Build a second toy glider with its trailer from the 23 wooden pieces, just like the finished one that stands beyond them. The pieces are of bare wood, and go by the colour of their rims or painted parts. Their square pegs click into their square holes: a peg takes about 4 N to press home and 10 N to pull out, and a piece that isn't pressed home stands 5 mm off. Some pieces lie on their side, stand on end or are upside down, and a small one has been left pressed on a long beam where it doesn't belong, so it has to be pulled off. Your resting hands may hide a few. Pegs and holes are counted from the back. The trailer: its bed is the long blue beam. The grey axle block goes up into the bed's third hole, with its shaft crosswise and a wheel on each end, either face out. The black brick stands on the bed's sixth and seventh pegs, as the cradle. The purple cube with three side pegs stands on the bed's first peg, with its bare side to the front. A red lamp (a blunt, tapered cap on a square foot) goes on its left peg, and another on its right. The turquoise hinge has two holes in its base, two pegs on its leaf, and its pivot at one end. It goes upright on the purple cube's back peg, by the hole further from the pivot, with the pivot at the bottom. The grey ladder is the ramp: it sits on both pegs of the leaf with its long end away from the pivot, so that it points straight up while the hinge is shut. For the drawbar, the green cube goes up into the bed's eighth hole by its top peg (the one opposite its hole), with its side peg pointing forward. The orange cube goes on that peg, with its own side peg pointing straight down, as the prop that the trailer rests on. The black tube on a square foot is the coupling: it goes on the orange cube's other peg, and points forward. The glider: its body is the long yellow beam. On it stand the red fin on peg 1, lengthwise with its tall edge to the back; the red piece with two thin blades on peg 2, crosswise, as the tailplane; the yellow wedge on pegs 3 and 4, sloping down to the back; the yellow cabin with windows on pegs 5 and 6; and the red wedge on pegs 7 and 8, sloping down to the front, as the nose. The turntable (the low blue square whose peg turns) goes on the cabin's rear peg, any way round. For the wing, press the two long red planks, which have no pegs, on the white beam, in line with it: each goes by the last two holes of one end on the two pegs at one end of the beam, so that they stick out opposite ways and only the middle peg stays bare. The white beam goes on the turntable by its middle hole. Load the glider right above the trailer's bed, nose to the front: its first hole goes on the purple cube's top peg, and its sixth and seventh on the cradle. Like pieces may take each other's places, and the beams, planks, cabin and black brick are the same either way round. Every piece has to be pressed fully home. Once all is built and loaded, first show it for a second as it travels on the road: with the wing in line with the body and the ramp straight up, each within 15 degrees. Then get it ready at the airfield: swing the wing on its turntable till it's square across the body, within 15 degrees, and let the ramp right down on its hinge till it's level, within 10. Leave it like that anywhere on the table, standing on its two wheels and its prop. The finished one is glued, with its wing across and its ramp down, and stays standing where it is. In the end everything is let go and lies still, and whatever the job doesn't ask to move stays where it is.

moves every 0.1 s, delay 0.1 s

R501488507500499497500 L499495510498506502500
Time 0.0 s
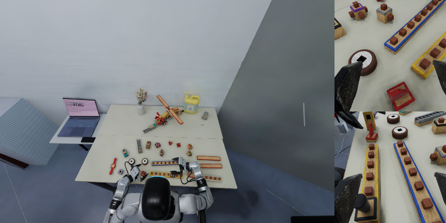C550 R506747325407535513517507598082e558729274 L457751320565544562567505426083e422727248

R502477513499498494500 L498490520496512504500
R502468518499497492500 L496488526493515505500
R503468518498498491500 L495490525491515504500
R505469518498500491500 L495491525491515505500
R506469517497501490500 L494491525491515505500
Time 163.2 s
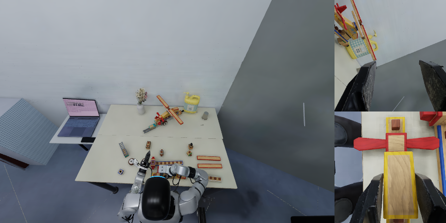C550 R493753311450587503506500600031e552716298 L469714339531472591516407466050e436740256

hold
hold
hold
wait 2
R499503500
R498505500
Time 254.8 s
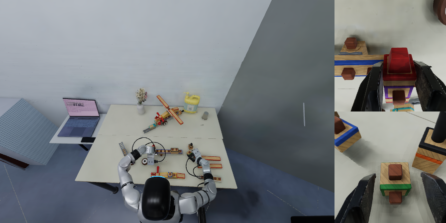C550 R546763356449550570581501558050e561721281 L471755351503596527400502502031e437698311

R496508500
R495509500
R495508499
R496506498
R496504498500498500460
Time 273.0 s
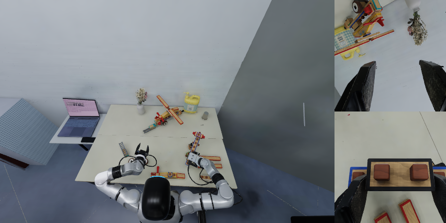C550 R543736337454571554549469582063e570683271 L460706348505529595410459517051e414687289

R523509507492520510490 L500502499
R522510507491519510490
R523510508491520510490
R523510510491520510490
R523510511491520510490
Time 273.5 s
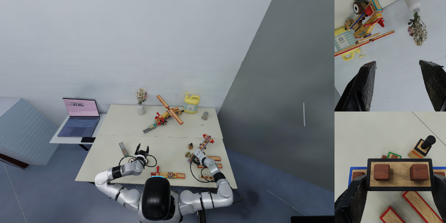C550 R552738342460570559574487566063e570685273 L460707348505530595411459517051e414687289

R521509512493517509490
R518507512494514507490
R515504510496511505490
R512503508496509504490
R508501506499505503490
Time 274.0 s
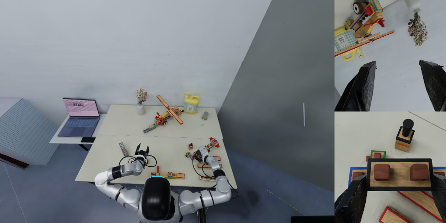C550 R559741346465571561587500549063e570687277 L460707348505530595411459517051e414687289

R505503503
R503506501
R502509500
R501510499
R502510498
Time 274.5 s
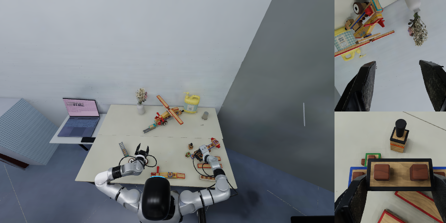C550 R559743348465570562588502548063e570688278 L460707347505530595411459517051e414687289

R502507498
R503505498
R503503498
R503503498
R503503498
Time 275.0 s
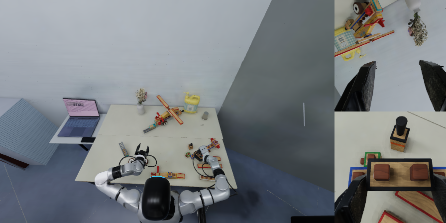C550 R559744348465570562588502548063e570689278 L460707347505530595411459517051e414687289

R502503498
R501502498
R501501499
R500501499
hold
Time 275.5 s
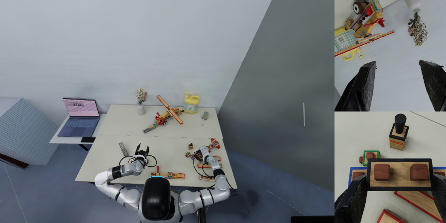C550 R560745347465570562588502547063e569689279 L460707347505530595411459517051e414687289

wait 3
R494503509499500499490
R490506517
R490505518
R495502517
R496501516
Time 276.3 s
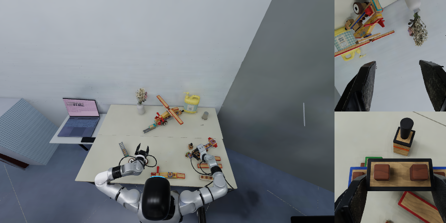C550 R556748352465571561588503548063e568692283 L460707347505530595411459517051e414687289

R494501515501502499490
R497499512
R497498510
R496498510
R497498508
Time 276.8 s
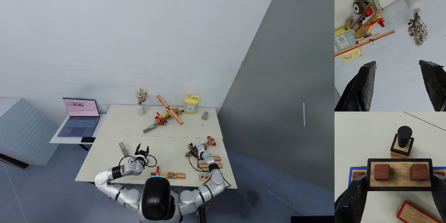C550 R554749356466572561588502547063e567694287 L460707347505530595411459517051e414687289

R499499506
R500500504
R499501503
R500501502
R500500502
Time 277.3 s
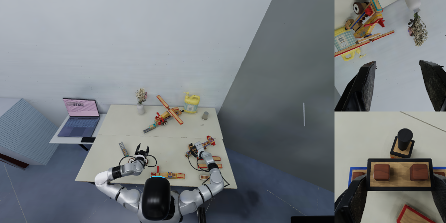C550 R554750357466572561588502547063e566694288 L460707347505530595411459517051e414687289

R500499502
R499499502
R500499502
R499499502
R500499502
hold
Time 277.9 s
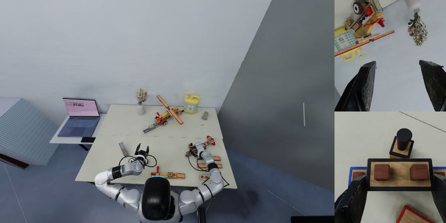C550 R554750357466571562589501547063e566695288 L460707347505530595411459517051e414687289

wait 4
R499500500
R499501500
R499502500
R499503500
R500503500
